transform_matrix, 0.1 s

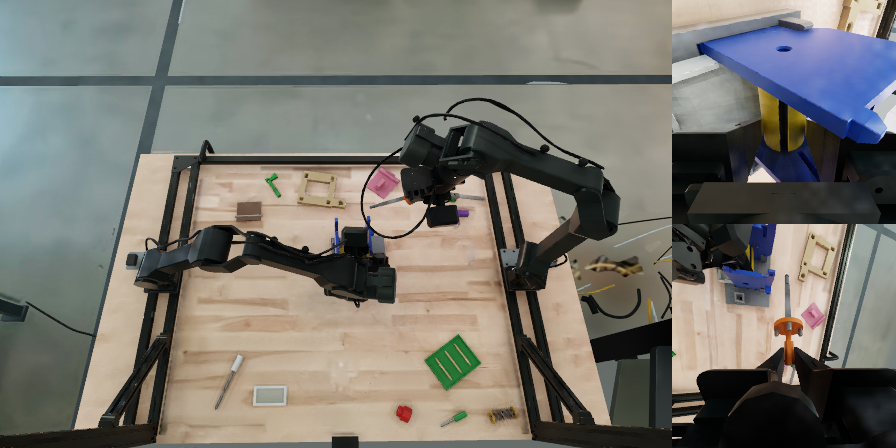R 135 -177 247, 21 15 -97, 97 12 23, 11. L 57 -42 66, 67 -23 -71, 73 3 68, 35. Camera -302 28 1027, 42 -1 -91, 0 -100 1
right matrix: -0.151 0.965 0.213 0.135 0.981 0.120 0.151 -0.177 0.120 0.231 -0.965 0.247; gripper: 0.011
left matrix: 0.134 0.728 0.672 0.057 0.974 0.030 -0.227 -0.042 -0.185 0.684 -0.705 0.066; gripper: 0.035

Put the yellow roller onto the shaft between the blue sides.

right matrix: -0.125 0.980 0.153 0.134 0.986 0.105 0.132 -0.186 0.113 0.167 -0.979 0.236; gripper: 0.000
left matrix: 0.134 0.728 0.672 0.057 0.974 0.030 -0.226 -0.042 -0.185 0.685 -0.705 0.065; gripper: 0.000
